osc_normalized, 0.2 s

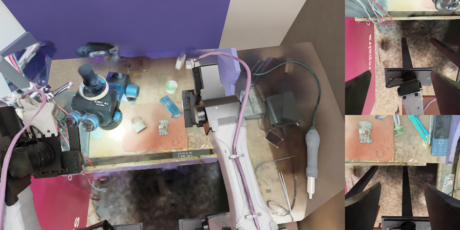R 313 -147 232, 49 0 -87, 2 -100 0, 61. L 194 216 311, 46 -2 -89, 0 -100 2, 87. Camera 39 -48 884, 41 -2 -91, -8 -100 -1

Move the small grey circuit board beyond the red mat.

[0.062, 0.096, -0.122, -0.002, 0.005, -0.013, -0.40, 0.000, 0.000, 0.000, 0.000, 0.000, 0.000, -1.00]
